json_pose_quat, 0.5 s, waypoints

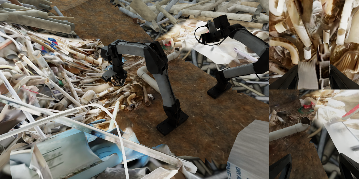R 247 -287 260, 73 -25 -63, -33 -94 -1, 75. L 370 341 130, 0 0 -100, 100 6 0, 51. Camera -353 774 859, 57 -44 -69, -61 -79 0
{"right": {"position": [0.247, -0.287, 0.260], "rotation": [0.066, 0.891, -0.155, 0.422], "gripper": 0.075}, "left": {"position": [0.370, 0.341, 0.130], "rotation": [0.001, -0.686, -0.728, 0.001], "gripper": 0.051}}

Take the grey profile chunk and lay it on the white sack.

{"right": {"position": [0.265, -0.115, 0.213], "rotation": [-0.090, 0.828, 0.121, 0.541], "gripper": 0.076}, "left": {"position": [0.338, 0.163, 0.146], "rotation": [-0.003, -0.863, -0.506, 0.001], "gripper": 0.009}}
